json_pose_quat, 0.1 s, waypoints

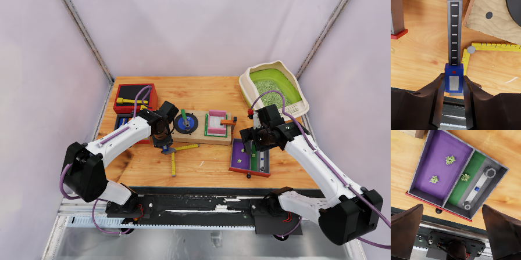R 220 -228 136, 38 12 -92, 31 -95 0, 86. L 244 169 103, 29 8 -96, 23 -97 -1, 26. Camera -115 11 854, 50 2 -86, 2 -100 -2
{"right": {"position": [0.220, -0.228, 0.136], "rotation": [0.030, -0.966, -0.154, -0.204], "gripper": 0.086}, "left": {"position": [0.244, 0.169, 0.103], "rotation": [0.021, -0.982, -0.115, -0.148], "gripper": 0.026}}

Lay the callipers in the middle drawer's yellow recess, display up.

{"right": {"position": [0.221, -0.227, 0.137], "rotation": [0.033, -0.965, -0.160, -0.203], "gripper": 0.087}, "left": {"position": [0.267, 0.211, 0.121], "rotation": [-0.007, -0.981, -0.067, -0.181], "gripper": 0.000}}
